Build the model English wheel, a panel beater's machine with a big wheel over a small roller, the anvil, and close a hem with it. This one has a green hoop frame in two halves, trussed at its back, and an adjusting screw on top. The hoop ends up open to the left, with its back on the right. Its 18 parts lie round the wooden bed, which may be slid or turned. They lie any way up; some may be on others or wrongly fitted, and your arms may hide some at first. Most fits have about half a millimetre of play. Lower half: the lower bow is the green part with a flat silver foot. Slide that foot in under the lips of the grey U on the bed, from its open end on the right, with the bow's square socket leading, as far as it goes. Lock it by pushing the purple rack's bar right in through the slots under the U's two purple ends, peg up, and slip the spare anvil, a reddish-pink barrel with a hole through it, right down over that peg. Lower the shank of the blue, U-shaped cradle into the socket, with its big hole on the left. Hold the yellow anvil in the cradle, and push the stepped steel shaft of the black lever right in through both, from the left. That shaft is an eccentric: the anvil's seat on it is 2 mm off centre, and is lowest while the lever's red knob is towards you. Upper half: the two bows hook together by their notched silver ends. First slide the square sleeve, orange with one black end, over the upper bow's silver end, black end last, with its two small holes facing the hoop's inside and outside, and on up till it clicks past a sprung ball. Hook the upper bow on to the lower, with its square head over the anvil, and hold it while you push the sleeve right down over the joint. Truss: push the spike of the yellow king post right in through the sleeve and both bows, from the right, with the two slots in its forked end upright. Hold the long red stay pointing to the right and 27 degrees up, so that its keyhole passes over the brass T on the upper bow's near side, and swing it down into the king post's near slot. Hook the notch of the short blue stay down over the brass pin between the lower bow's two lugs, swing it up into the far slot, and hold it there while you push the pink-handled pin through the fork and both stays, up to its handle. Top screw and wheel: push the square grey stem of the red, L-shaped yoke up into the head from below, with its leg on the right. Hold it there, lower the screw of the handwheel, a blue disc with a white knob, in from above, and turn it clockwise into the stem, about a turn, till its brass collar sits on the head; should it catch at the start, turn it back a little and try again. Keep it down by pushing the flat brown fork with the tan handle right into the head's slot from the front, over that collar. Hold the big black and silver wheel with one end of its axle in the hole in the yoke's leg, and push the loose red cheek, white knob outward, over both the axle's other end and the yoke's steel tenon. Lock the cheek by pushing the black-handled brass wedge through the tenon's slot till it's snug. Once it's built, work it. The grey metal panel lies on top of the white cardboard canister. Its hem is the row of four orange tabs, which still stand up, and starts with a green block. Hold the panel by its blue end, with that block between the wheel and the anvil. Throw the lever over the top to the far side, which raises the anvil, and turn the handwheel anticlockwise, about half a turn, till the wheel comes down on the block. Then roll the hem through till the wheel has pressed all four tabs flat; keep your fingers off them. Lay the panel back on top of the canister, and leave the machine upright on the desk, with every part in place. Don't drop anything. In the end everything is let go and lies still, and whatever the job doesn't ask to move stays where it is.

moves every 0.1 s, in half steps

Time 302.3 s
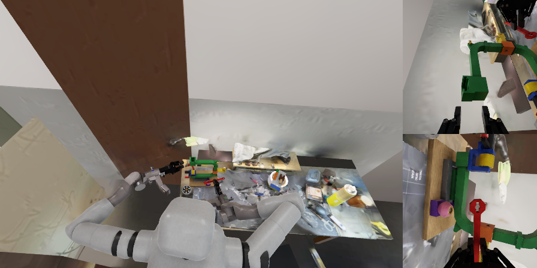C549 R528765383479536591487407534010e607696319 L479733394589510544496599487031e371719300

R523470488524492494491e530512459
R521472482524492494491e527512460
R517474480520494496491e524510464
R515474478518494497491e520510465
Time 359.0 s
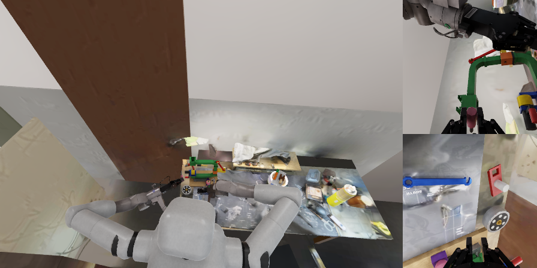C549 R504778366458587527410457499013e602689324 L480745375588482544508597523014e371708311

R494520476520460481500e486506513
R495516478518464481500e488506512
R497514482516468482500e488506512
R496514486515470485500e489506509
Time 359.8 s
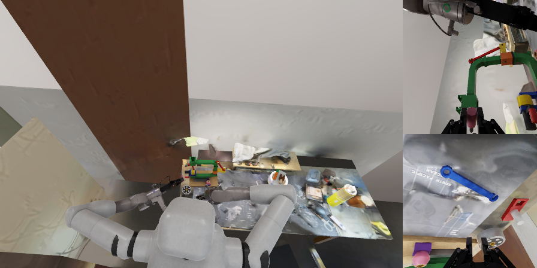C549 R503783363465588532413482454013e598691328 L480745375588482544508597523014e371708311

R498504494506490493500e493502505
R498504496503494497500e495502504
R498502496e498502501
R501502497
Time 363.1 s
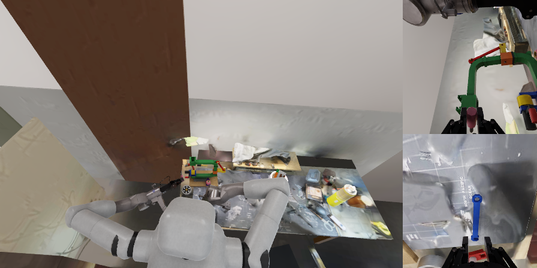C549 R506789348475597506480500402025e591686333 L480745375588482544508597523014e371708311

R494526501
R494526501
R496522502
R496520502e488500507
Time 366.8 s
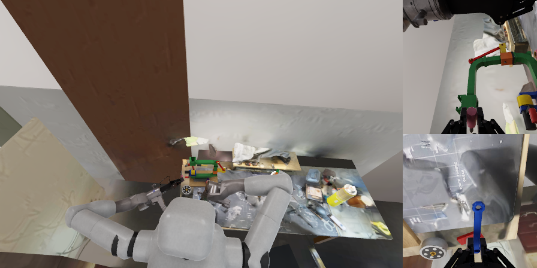C549 R504777346473596502477495403009e590676332 L480745375588482544508597523014e371708311

R485502476484514509491e512518497
R483502470481516510491e512522497
R480500467477518512491e515526494
R477498466473522514491e517528493
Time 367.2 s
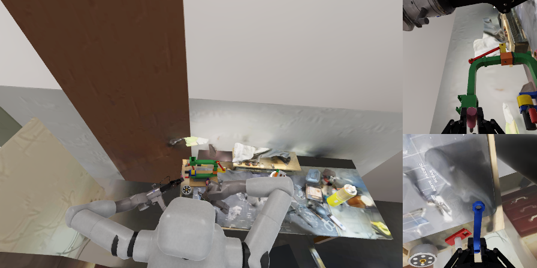C549 R500777339465593491466478408009e593681331 L480745375588482544508597523014e371708311

R474494463470524515491e518532490
R472490464468526516491e521534489
R468486466464530518491e522536486
R469480468462532518491e523538484
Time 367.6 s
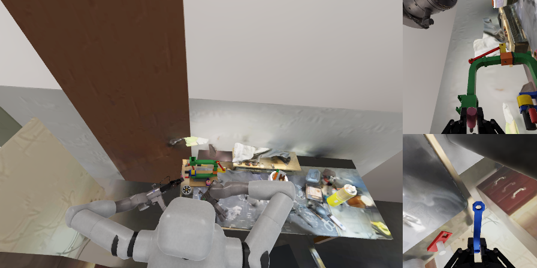C549 R493774331451584476454452426009e597687329 L480745375588482544508597523014e371708311

R469476472460534519491e524538481
R467472479457536521491e526540478
R470468487454538520491e525540476
R472464495453540518491e525540472
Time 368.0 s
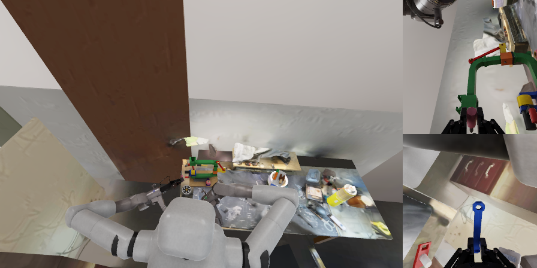C549 R486766326432566467447425459009e602695324 L480745375588482544508597523014e371708311

R476464504453540518491e524540470
R480462515451542519491e525538467
R487464525450544519491e526536463
R495466535447544518491e525536461
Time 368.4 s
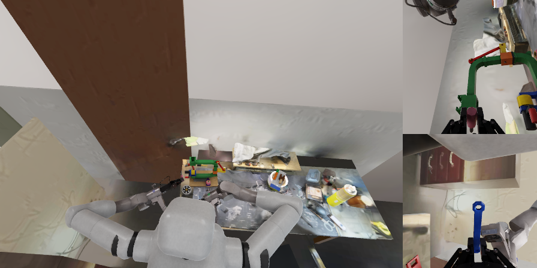C549 R482757329414543471454412506009e607702317 L480745375588482544508597523014e371708311

R503468542447544518491e524534459
R511474552449544517491e523530458
R521480559446544516491e522526456
R530488565446544516491e520524455
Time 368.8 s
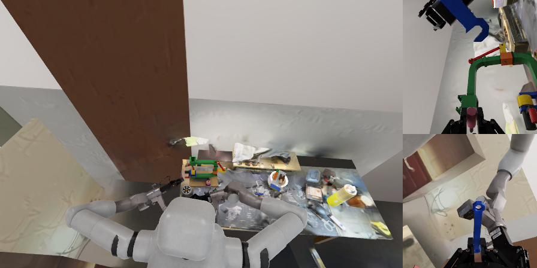C549 R484750341403522488475418552009e611707309 L480745375588482544508597523014e371708311

R540496568448544516491e520520455
R551504568448542516491e519516453
R559510568448542516491e519512453
R566518568450542515491e517508454
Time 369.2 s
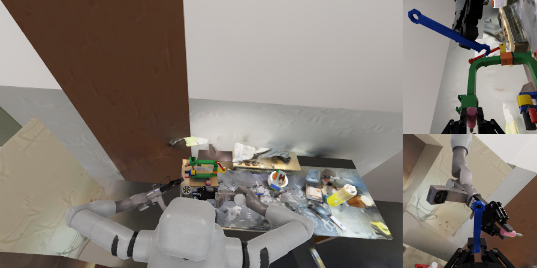C549 R494749355401509513506444582009e615710300 L480745375588482544508597523014e371708311

R573524565452540514491e515504454
R580532560452540514491e515502454
R584536555454540515491e514500457
R588540547458538514491e512496458
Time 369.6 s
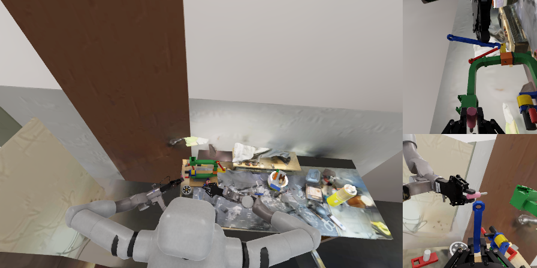C549 R511753368408506539536476590009e618710291 L480745375588482544508597523014e371708311

R590542542460536513491e511494460
R591542535462534512491e510492463
R591544529464532513491e509490466
R588542523466530512491e509488470
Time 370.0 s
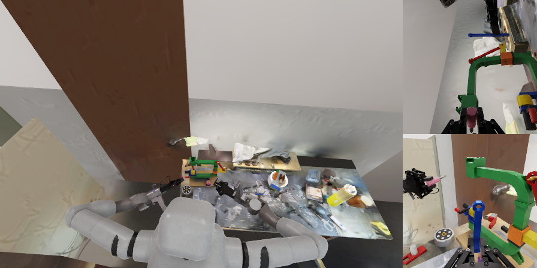C549 R529760376419510558559505581009e620709284 L480745375588482544508597523014e371708311

R586542518470528511491e508488473
R582538513473526509491e507488475
R576538509475524508491e506488478
R570532505478522509491e505488481
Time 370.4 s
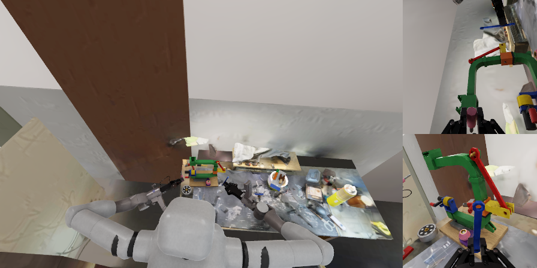C549 R545767380430515570571525566009e621706279 L480745375588482544508597523014e371708311

R562530502482520508491e504488483
R555526501484518504491e503490486
R546522500486514504491e503490488
R536518498489512505491e502492490
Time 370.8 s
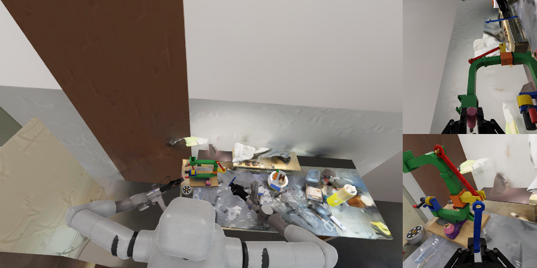C549 R555771380438520576577535553009e622704276 L480745375588482544508597523014e371708311

R527514497493508503491e501496493
R516510497e500498496
R508506499e500498500
R502504499
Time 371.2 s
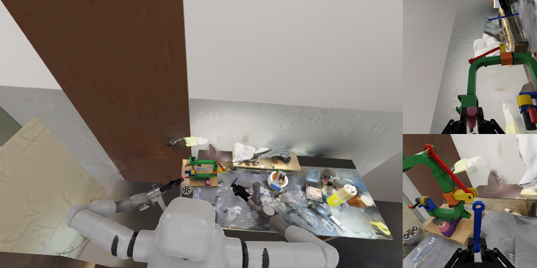C549 R558772380440521577578537551009e622704276 L480745375588482544508597523014e371708311

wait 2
R502504499
R501504497
R499500503499502503491e500502500
R494496511497508512491e497510503
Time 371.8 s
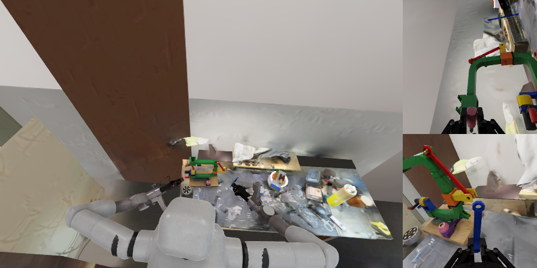C549 R558772381441520578578539549009e622704276 L480745375588482544508597523014e371708311

R486490523493512525491e494522507
R478486531491516534491e493532509
R480486535488522542491e489540509
R483490536484526550491e487548505
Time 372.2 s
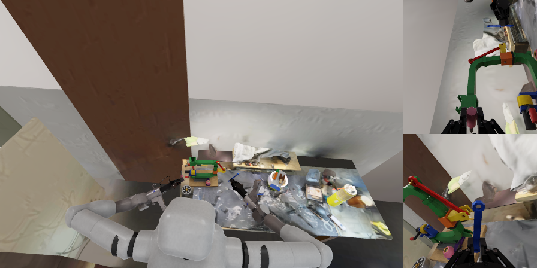C549 R556769388449512585571562534009e620711277 L480745375588482544508597523014e371708311

R486496534482528555491e484552503
R494502531482528555491e481552497
R501508523481526554491e480550493
R508514518482526549491e480546489
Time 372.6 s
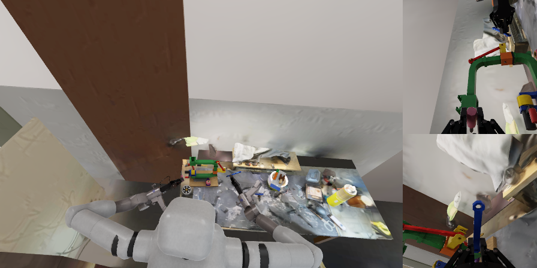C549 R557769395465506593545589511009e617720277 L480745375588482544508597523014e371708311

R509518511485522541491e482538488
R507516506487516531491e486530488
R505512502493510518491e492518491
R502506499497504508491e496508495
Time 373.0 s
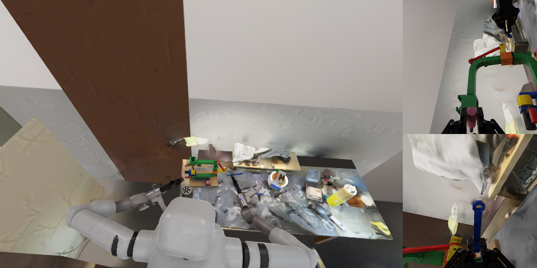C549 R558771396473507596528596500009e614726275 L480745375588482544508597523014e371708311

hold
hold
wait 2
R489504505
R480508509
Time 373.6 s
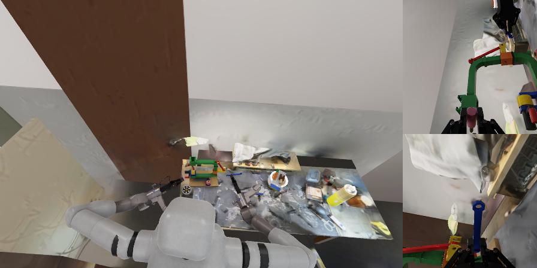C549 R557772397473507596527596500009e614727276 L480745375588482544508597523014e371708311

R474510511
R477510512
R486506508
R490506507
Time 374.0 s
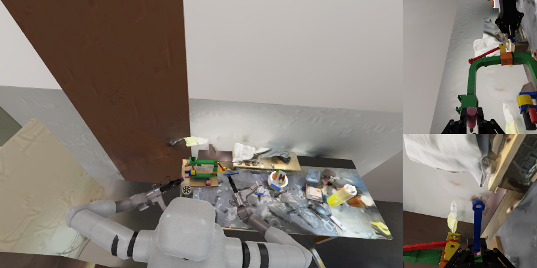C549 R553774399473507596527596500009e611730277 L480745375588482544508597523014e371708311

R486508508
R482508508
R483506507
R488506507
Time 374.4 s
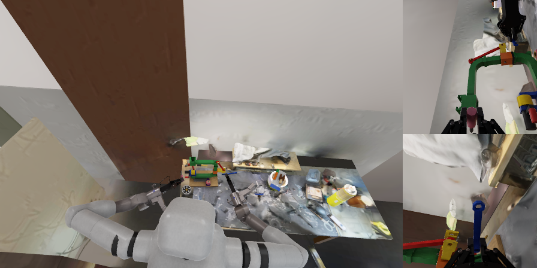C549 R550775400473507596527596500009e609733279 L480745375588482544508597523014e371708311

R490506507
R492506506
R491506504
R491504504
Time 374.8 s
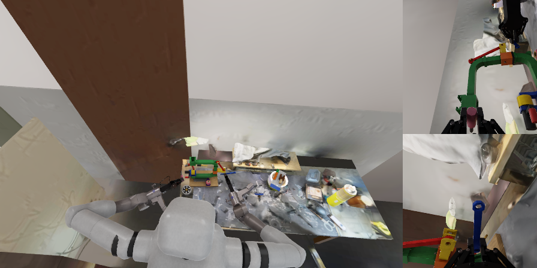C549 R548776401473507596527596500009e608735280 L480745375588482544508597523014e371708311

R491504504
R493504505
R493504505
R493504505
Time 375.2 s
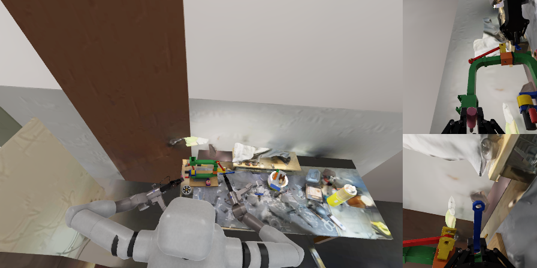C549 R546776402473507596527596500009e607736281 L480745375588482544508597523014e371708311

R491504504
R491506504
R491506504
R493504505
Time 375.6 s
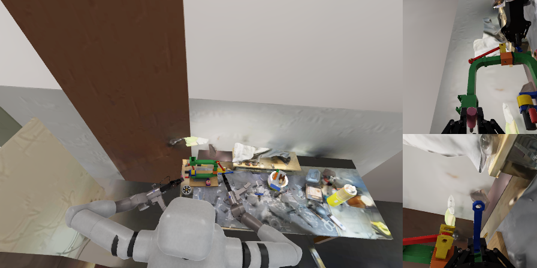C549 R544777402473507596527596500009e606737281 L480745375588482544508597523014e371708311

R493504505
R493504505
R496502502
hold
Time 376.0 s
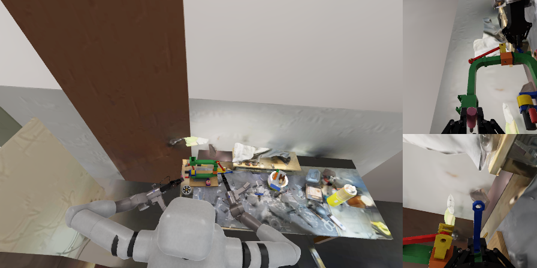C549 R543778403473507596527596500009e605738282 L480745375588482544508597523014e371708311

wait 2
R497502499501500497491
R496502500504500498491
R494504501
R494506501
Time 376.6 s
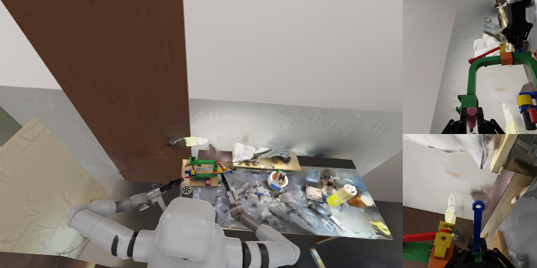C549 R543778403473506596527596502009e604739282 L480745375588482544508597523014e371708311

R491506499
R491506499
R493506499
R494504501
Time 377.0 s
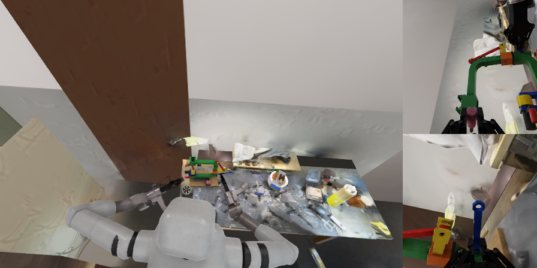C549 R541779403473506596527596502009e603740283 L480745375588482544508597523014e371708311

R492506501
R492506501
R492504501
R494504501
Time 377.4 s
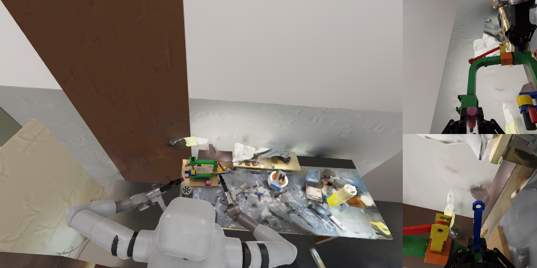C549 R539779403473506596527596502009e602740283 L480745375588482544508597523014e371708311

R492504501
R496504500
hold
hold
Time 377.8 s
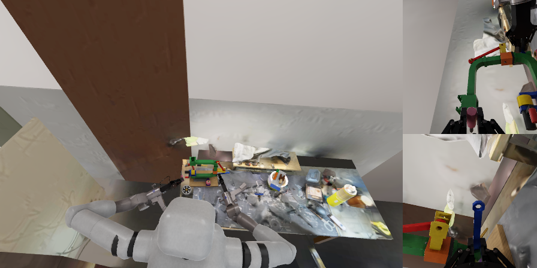C549 R538780403473506596527596502009e602741283 L480745375588482544508597523014e371708311

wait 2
R502504499
R502506499
R503508501
R503510501
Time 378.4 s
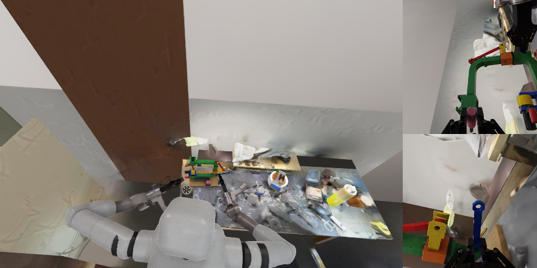C549 R539781403473506596528596502009e602741283 L480745375588482544508597523014e371708311

R504512500
R500500500
R500500500
hold
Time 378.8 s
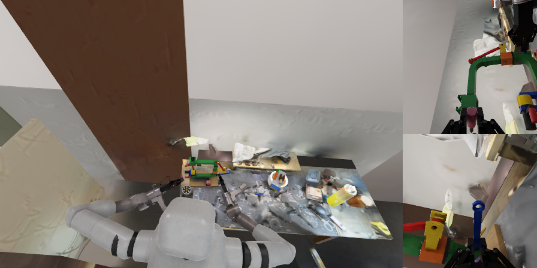C549 R539781403473506596528596502009e601741283 L480745375588482544508597523014e371708311

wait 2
R500496500
R500494500503498501491
R500494500
hold
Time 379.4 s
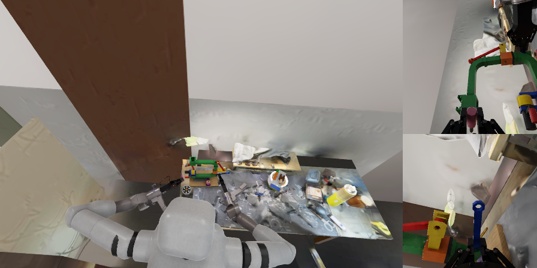C549 R538780403472505596527596503009e601741283 L480745375588482544508597523014e371708311

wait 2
R503502501
R503504501
R503506501
R502508499
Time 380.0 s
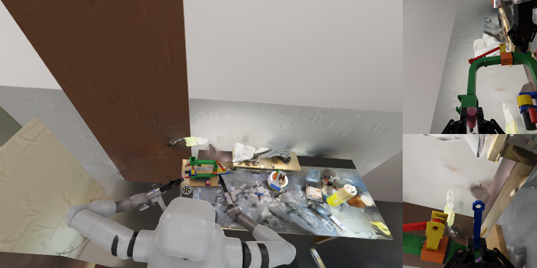C549 R539781403472505596527596503009e601741283 L480745375588482544508597523014e371708311

R503508501
R503508501
R500506500
R502508499
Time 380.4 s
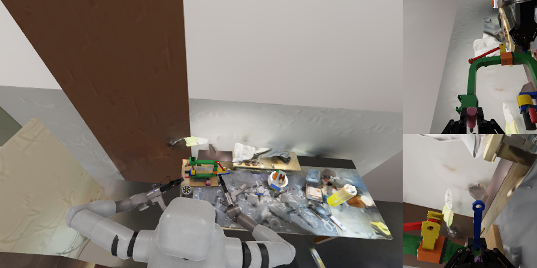C549 R539782403472505596527596503009e601742283 L480745375588482544508597523014e371708311

R502504499
hold
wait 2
R500502500497502499491
R500500500497502497491
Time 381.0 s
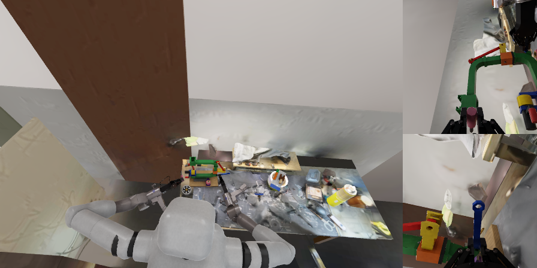C549 R539783403473506596527596502009e601742283 L480745375588482544508597523014e371708311

R500500500498502494491
R499500498499502494491
R499498498501500491491
R500498500499500487491
